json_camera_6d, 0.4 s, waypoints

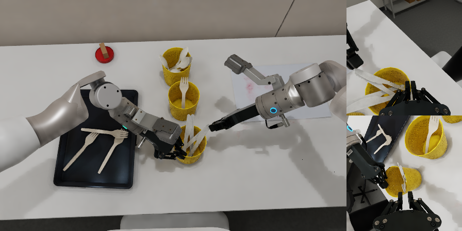R 109 27 748, -68 34 65, 56 -32 76, 12. L 24 106 761, 72 58 38, -50 81 -30, 3. Camera 852, 0 -38 -93
{"right": {"position": [0.109, 0.027, 0.748], "rotation": [-0.472, -0.881, -0.028, 0.562, -0.324, 0.761], "gripper": 0.012}, "left": {"position": [0.024, 0.106, 0.761], "rotation": [0.487, -0.027, -0.873, -0.499, 0.811, -0.304], "gripper": 0.003}}

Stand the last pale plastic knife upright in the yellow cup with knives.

{"right": {"position": [0.105, 0.029, 0.750], "rotation": [-0.473, -0.880, -0.028, 0.561, -0.326, 0.761], "gripper": 0.004}, "left": {"position": [0.024, 0.106, 0.761], "rotation": [0.487, -0.026, -0.873, -0.500, 0.811, -0.304], "gripper": 0.000}}
